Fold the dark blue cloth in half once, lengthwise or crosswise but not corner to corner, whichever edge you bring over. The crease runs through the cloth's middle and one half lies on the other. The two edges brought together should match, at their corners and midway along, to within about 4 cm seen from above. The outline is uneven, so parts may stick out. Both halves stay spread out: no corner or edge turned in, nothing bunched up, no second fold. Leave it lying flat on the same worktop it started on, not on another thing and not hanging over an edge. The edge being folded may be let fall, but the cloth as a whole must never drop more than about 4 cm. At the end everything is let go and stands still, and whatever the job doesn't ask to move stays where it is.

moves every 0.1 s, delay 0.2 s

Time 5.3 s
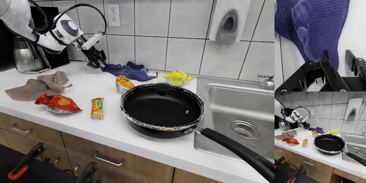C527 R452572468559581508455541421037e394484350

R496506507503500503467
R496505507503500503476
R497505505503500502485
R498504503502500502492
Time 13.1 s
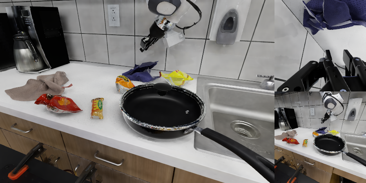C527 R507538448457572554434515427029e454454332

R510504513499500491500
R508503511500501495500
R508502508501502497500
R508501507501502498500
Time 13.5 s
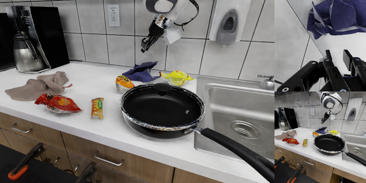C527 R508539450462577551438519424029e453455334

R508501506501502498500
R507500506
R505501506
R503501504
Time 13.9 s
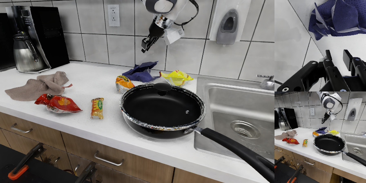C527 R509539451464578551438521425029e453456334

R501500503
hold
hold
hold
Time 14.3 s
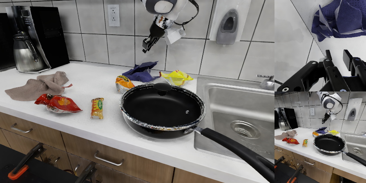C527 R510540451465578552437522425029e453456335

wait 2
R505509497499498496500
R511518493498495492500
R516527489497492488500
R519531488497490485500
R520533488497489484500
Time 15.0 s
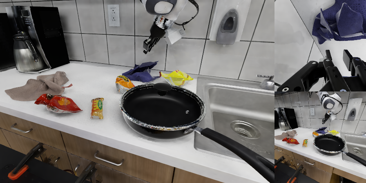C527 R512543451468581550440524423029e453457335

R520531488497489484500
R515523490498491487500
R512520492498492489500
R510517493498493490500
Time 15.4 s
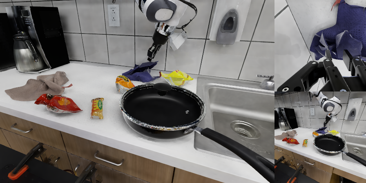C527 R517551448475585546449529419029e454460337

R509516492498493490500
R508515492498494491500
R506513492498494492500
R504512492498496495500
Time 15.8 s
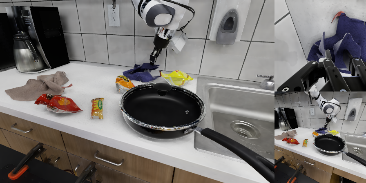C527 R520556448480587544456532416029e454461338

R503511492498497496500
R503511492498497497500
R503512493499497497500
R503509493499497498500
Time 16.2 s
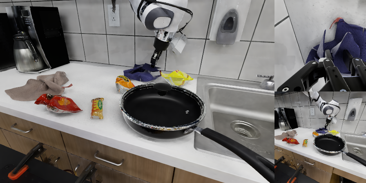C527 R521559447482588543459533415029e453463339

R502506494499498498500
R502503494
R502502495
R502501495
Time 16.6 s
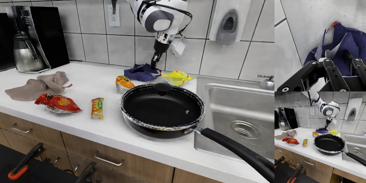C527 R521561447482589542459532415029e454464340

R502501495
R501501495
R499502496
R498502497
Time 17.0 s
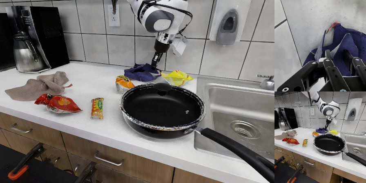C527 R522561446483589542461533414029e453464340

R497501498
R498500499
R498499499
hold
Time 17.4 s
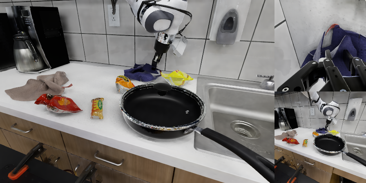C527 R522562446483590541462532414029e453464340

R499498500
R499498500
R499498500
R499498500
R499498500
R499498500
R499498500
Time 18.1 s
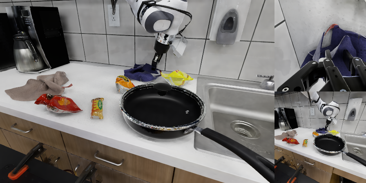C527 R522562446483589541461533414029e453464340

R497481496500500500540
R495463492500500500540
R490451482500500500540
R484446471499499501540
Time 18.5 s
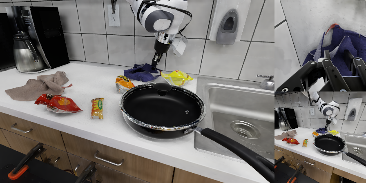C527 R522560446483589542461533414036e452462339

R478452459498499501540
R473459450497499501532
R474473453497499501523
R476483460497499501515
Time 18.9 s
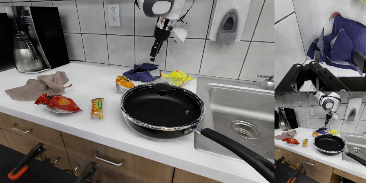C527 R520545441484588544461535415070e448452333

R482491468497499500506
R488496476497499499500
R493497482497499498500
R496497486498499497500
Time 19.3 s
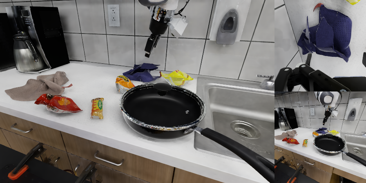C527 R514539431481588543460534415089e444442325

R498496488498500497500
R499496488498500497500
R499495488498500497500
R501495491498500497500
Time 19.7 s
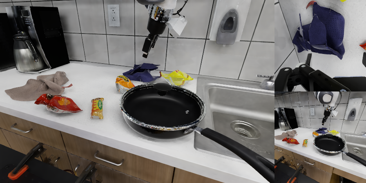C527 R511538427480588543460533414089e442440322

R502496494498499497500
R504497496498499496500
R504498498498499496500
R505498498498500496500
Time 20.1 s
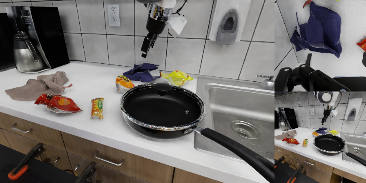C527 R510537425480588543460533414089e442438320

R505498499498500497500
R504498499
R503498500
R502499500
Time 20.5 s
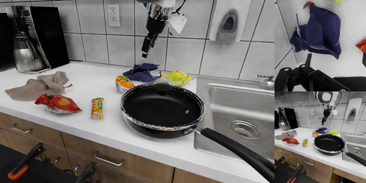C527 R511537424482589542462533414089e441438320

hold
hold
hold
hold
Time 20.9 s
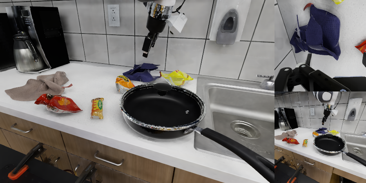C527 R511537424483589541462533413089e441438320

hold
hold
hold
hold
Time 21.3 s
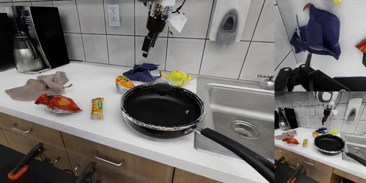C527 R511537424483589541461532414089e441438320

hold
hold
hold
hold
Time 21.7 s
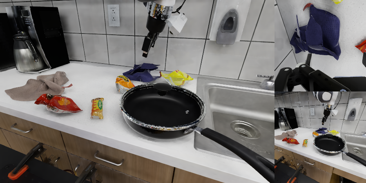C527 R511537424483589541461532414089e441438320

hold
hold
hold
hold
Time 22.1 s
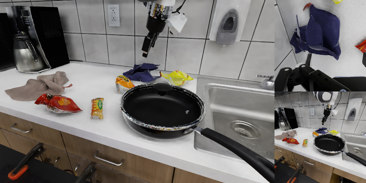C527 R511537424483589541461532414089e441438320

hold
hold
hold
hold
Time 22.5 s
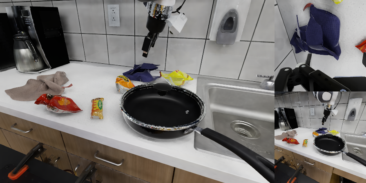C527 R511537424483589541461532414089e441438320

done
